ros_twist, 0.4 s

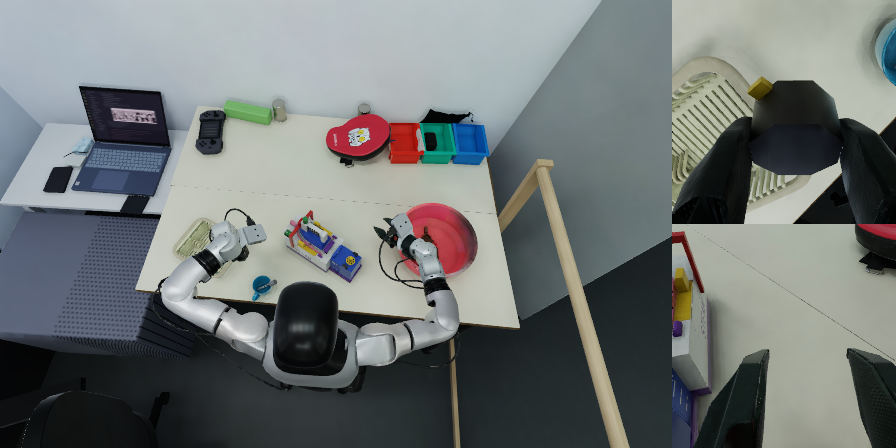R 378 -169 146, 67 67 -33, 71 -71 1, 38. L 266 242 129, 15 -1 -99, -88 -47 -13, 38. Camera -127 -45 1083, 47 1 -88, 6 -100 2

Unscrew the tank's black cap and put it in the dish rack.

right_twist: {linear: {x: 0.000, y: 0.000, z: 0.000}, angular: {x: 0.00, y: 0.00, z: 0.00}}
right_gripper: {position: 0.040}
left_twist: {linear: {x: -0.004, y: 0.173, z: -0.037}, angular: {x: -0.11, y: 0.24, z: 1.36}}
left_gripper: {position: 0.024}
